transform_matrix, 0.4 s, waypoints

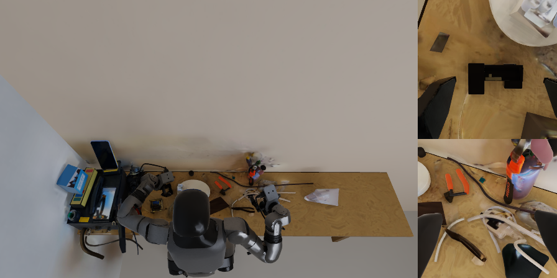R 165 -276 183, 75 33 -56, 36 -93 -7, 82. L 274 157 46, 11 -40 -91, -95 -31 2, 81. Camera -189 -39 1224, 53 -2 -84, -6 -100 -1
right matrix: 0.550 0.358 0.755 0.165 0.148 -0.931 0.334 -0.276 0.822 -0.072 -0.565 0.183; gripper: 0.082
left matrix: 0.290 -0.951 0.111 0.274 -0.861 -0.310 -0.403 0.157 0.418 0.021 -0.908 0.046; gripper: 0.081

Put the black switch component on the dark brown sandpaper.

right matrix: 0.549 0.358 0.755 0.165 0.148 -0.931 0.333 -0.276 0.822 -0.071 -0.565 0.183
left matrix: 0.292 -0.950 0.113 0.274 -0.865 -0.313 -0.393 0.155 0.408 0.017 -0.913 0.013; gripper: 0.082
